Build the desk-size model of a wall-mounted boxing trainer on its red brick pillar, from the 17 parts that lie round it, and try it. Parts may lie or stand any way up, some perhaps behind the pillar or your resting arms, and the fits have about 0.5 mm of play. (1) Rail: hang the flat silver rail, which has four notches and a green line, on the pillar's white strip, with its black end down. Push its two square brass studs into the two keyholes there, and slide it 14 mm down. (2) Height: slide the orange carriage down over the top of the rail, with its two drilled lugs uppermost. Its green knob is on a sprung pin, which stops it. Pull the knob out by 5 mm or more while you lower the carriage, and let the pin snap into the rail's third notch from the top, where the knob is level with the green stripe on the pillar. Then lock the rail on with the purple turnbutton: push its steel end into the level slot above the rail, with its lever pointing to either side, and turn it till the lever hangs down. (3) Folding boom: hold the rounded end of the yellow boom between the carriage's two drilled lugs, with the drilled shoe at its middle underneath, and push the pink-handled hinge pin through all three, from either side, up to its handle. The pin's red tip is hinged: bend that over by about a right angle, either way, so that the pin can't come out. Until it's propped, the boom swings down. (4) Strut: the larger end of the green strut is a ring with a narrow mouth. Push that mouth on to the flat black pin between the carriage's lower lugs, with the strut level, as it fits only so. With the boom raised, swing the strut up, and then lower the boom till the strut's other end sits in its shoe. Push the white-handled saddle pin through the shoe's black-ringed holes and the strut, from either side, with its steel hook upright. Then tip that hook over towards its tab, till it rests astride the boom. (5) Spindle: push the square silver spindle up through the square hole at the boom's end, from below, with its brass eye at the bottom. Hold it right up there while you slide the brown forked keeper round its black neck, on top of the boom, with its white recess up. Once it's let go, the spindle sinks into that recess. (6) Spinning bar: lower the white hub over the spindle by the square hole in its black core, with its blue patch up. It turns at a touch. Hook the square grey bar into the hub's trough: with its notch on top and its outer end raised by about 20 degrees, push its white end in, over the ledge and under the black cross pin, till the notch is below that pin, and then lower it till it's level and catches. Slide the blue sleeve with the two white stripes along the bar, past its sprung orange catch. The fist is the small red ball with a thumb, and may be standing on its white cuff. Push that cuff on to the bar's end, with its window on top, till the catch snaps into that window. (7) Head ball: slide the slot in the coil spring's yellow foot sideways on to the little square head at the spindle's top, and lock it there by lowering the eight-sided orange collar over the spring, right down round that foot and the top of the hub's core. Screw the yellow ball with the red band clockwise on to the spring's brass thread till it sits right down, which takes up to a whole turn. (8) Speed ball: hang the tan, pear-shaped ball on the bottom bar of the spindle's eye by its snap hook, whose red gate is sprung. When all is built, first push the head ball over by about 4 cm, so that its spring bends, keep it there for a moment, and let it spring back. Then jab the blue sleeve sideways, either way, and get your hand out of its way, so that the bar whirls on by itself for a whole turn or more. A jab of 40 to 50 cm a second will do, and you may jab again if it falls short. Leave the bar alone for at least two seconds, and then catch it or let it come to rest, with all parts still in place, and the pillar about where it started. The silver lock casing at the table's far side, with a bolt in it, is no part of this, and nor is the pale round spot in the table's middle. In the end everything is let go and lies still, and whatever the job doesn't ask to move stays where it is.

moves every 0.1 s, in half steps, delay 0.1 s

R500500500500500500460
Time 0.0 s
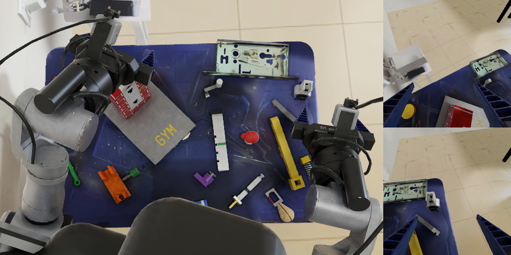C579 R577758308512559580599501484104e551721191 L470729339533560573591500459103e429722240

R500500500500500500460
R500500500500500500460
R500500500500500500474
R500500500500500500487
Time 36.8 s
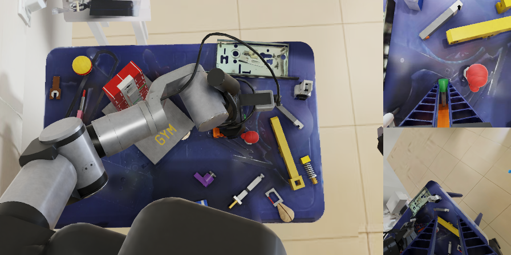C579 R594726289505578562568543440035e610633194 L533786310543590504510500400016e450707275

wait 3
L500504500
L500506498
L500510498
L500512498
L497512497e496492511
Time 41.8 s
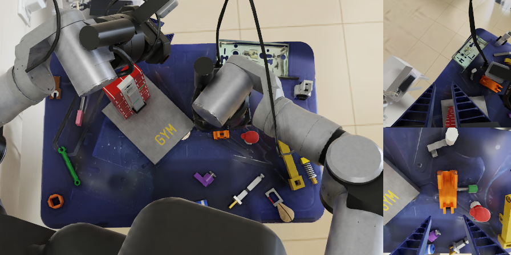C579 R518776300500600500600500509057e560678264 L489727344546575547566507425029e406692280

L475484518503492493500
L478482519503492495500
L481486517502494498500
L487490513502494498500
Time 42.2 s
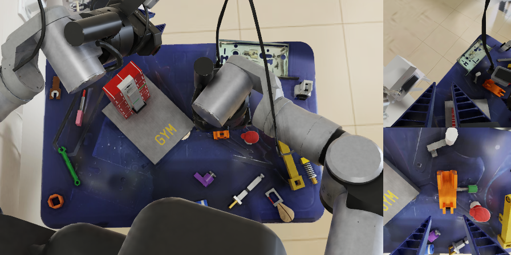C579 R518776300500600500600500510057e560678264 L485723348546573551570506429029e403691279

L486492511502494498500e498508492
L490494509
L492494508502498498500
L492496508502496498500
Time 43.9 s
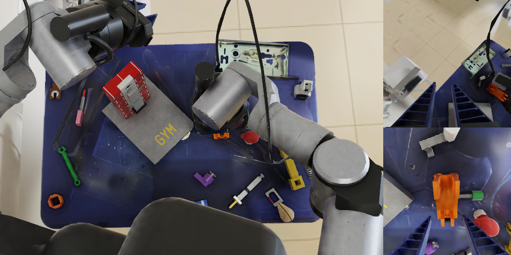C579 R519785300500600500600500510057e557683263 L481720351545570555574505432029e402691278

R502512500
R500514500
R500516498
R500516498
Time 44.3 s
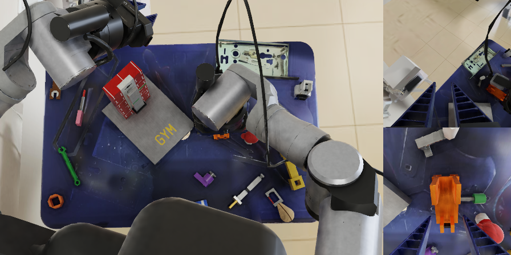C579 R519788300500600500600500510057e555684262 L481720351545570555574505432029e402691278

R502516498
R500512498
R500506498
hold
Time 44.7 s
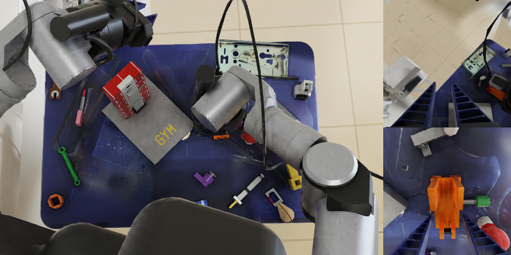C579 R519790300500600500600500510057e554686262 L481720351545570555574505432029e402691278

hold
hold
R500502500500500502460
R500502500500500502460
R500500500500500500460
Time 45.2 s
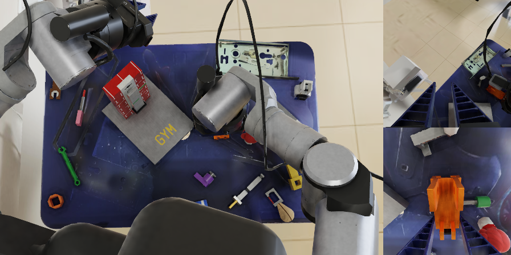C579 R519790300500600500600500510040e554686262 L481720351545570555574505432029e402691278

R500500500500500500463
R500500500500500500463
R500500500500500500463
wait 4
R500486500 L495496505502496498500
R500470500 L492494512502492498500
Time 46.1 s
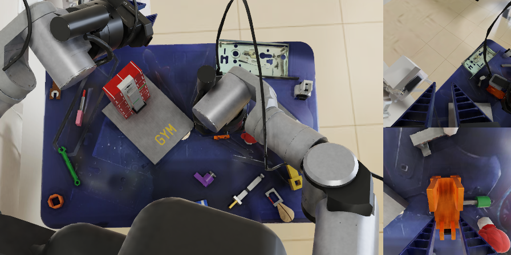C579 R519790300500600500600500510038e555685262 L481720351545570555574505433029e402692278

R495448515506500499490 L488490519503486495500
R489434525512500497490 L485486526505482493500
R489446523512498499490 L488490519503486495500
R488450529518498498490 L488490519503486495500
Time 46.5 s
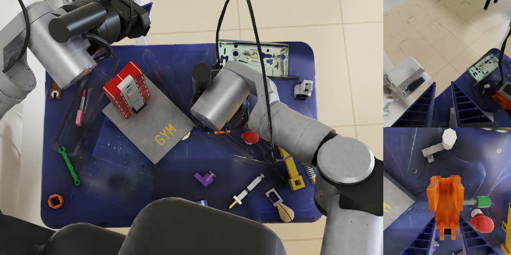C579 R518780302502600505600498509038e558680264 L479717356542567562581504441029e403692278

R489444540525498494490 L485486524505484493500
R484446538523496495490 L485486524505484493500
R483448535526496498490 L492496510502492498500
R482442539531496499490
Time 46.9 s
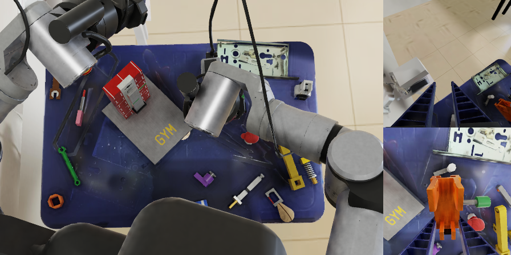C579 R516770310505598521599493508038e561674265 L476715361538563568587502450029e404693277

R482454527522496499490
R480456527527496500490e510494500
R479446534533494501490e516496496
R479464515519496504490
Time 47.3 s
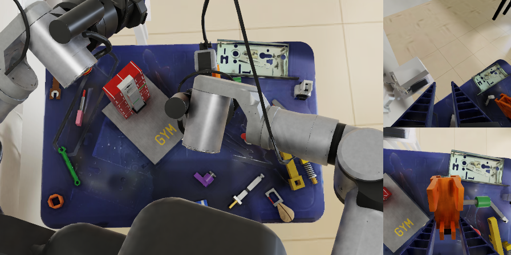C579 R513759317505591542599491509038e563670266 L476715361537563568587502450029e404694277

R478466513522494505490
R475454524532492505490
R467452518535488508490
R467454518535488510490
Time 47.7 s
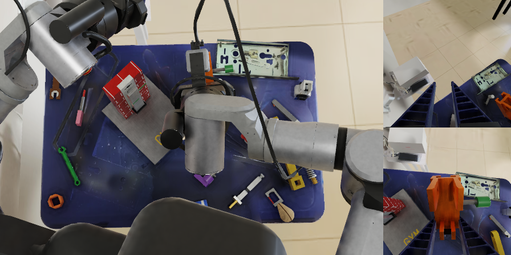C579 R507750322499580560599493512038e566670265 L476715361537563568587502450029e404694277

R467462510531488511490
R464462506531486511490
R466464504530484514490
R464466504528482514490
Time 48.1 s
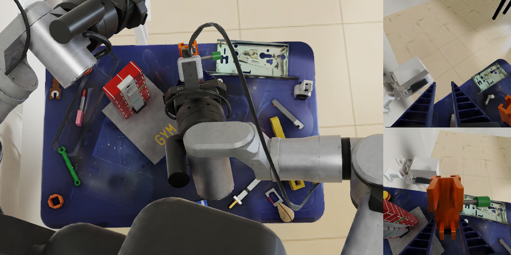C579 R500741326486561578598497520038e569672263 L476715361537563568587502450029e404694277

R466470502528480514490
R463470498528480516490
R464476494526480515490
R461478492524478515490
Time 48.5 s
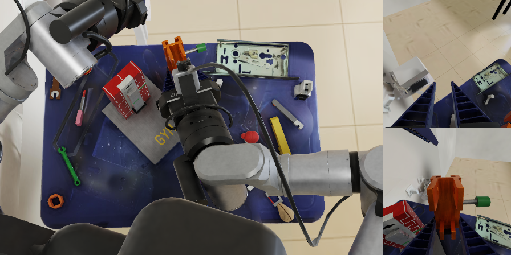C579 R492733327468540586594502534038e574677259 L476715361537563568587502450029e404694277

R462482488522476515490e522538468
R464488486524476513490e519542467
R461490480522476514490
R457498475521474512490
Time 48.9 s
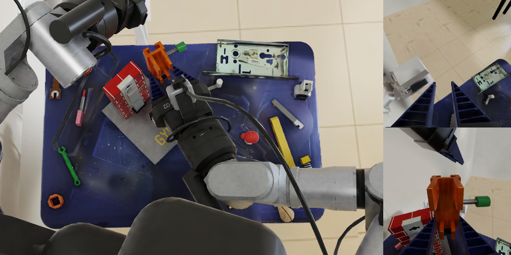C579 R482728324448519583585505552038e578684253 L476715361537563568587502450029e404694277

R458504471519476510490
R465512471513480505490
R469510474511484504490
R482506486507490503490
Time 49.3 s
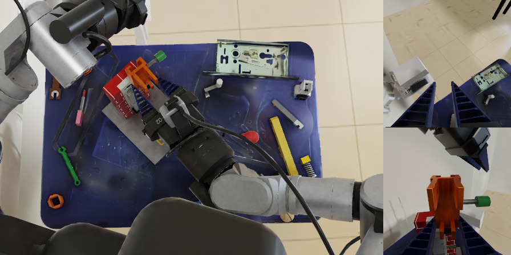C579 R474728317434504575575503566038e578691249 L476715361537563568587502450029e404694277

R490514492502494502490
R493518497
R493522495502498500490
R493516497e493516489
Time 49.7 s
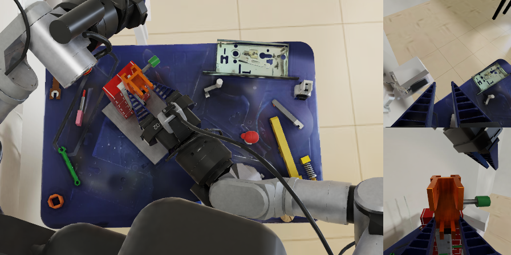C579 R471731316431502572572502569038e576693248 L476715361537563568587502450029e404694277

R496514499500498500490
R496508501
R496506501502498502490
R496508499
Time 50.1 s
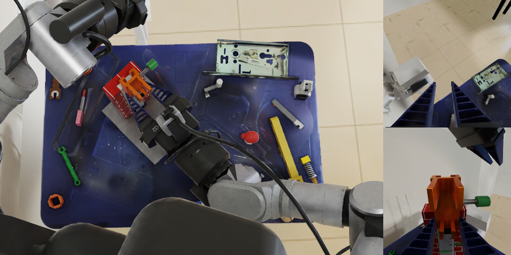C579 R470734315430501571571501570038e575696246 L476715361537563568587502450029e404694277

R498512498
R496506499
hold
hold
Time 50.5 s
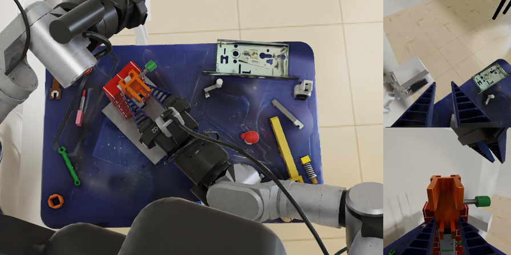C579 R470735315429501571571501571038e574697246 L476715361537563568587502450029e404694277

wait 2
R498502500502500502490
R496506501
R498516498
R498512498
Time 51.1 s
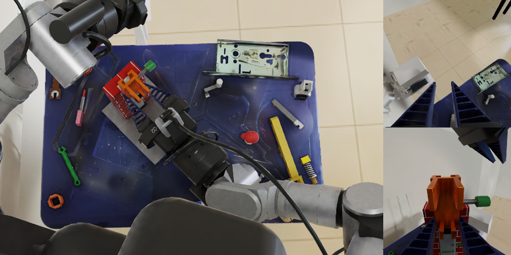C579 R469736315429499571571501571038e573698246 L476715361537563568587502450029e404694277

R500510500
R500506500
R500506500
R500508498
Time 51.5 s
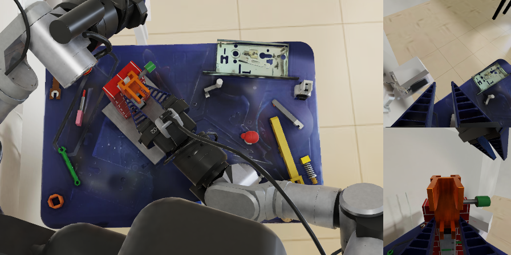C579 R469738315429499571571501571038e572698246 L476715361537563568587502450029e404694277

R500514500
R500512500
R502512500
R502512500
